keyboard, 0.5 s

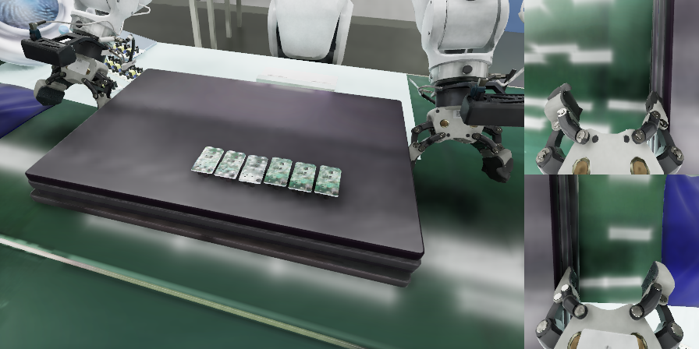R -361 332 513, -28 73 -62, -95 -14 26, 119. L 298 337 347, -5 74 -67, -97 14 22, 118. Camera 364, 1 68 73, 100 -1 0

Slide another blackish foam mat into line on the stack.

R> a1 w1 L> a1 s2 z2
